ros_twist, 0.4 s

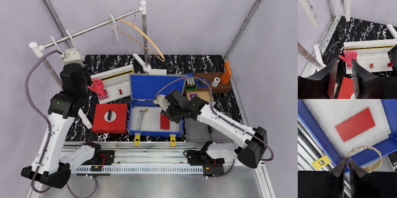R 170 -109 148, 26 34 -90, 86 -50 6, 5. L 294 315 381, 92 30 -25, 30 -95 -3, 24. Camera -171 12 947, 50 0 -86, 0 -100 0

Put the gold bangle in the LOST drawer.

right_twist: {linear: {x: 0.026, y: -0.126, z: 0.020}, angular: {x: 0.01, y: -0.02, z: -0.27}}
right_gripper: {position: 0.000}
left_twist: {linear: {x: 0.000, y: 0.000, z: 0.000}, angular: {x: 0.00, y: 0.00, z: 0.00}}
left_gripper: {position: 0.024}
